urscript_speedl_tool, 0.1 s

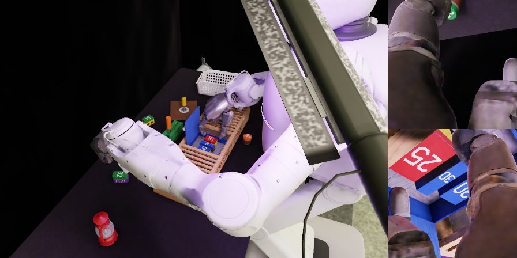R 78 745 824, -3 99 -11, 95 0 -32, 51, tips -54 -64 202, -51 -126 202, -26 -77 96, -5 -81 91, 14 -87 80. L -232 661 650, 8 94 33, -97 0 24, 60, tips -49 61 200, -48 131 199, -22 72 103, -2 75 100, 16 82 88. Camera 804, 0 66 75, 100 -1 0

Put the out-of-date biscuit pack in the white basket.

speedl(in_tool([-0.015, -0.003, 0.024, 0.00, 0.00, 0.00]), a=5) # right
rq_move(108) # right
set_thumb([0.000, 0.000, 0.000]) # right
set_index([0.000, 0.000, 0.000]) # right
set_middle([0.000, 0.000, 0.000]) # right
set_ring([0.000, 0.000, 0.000]) # right
set_little([0.000, 0.000, 0.000]) # right
speedl(in_tool([0.000, 0.000, 0.000, 0.00, 0.00, 0.00]), a=5) # left
rq_move(88) # left
set_thumb([0.000, 0.000, 0.000]) # left
set_index([0.000, 0.000, 0.000]) # left
set_middle([0.000, 0.000, 0.000]) # left
set_ring([0.000, 0.000, 0.000]) # left
set_little([0.000, 0.000, 0.000]) # left
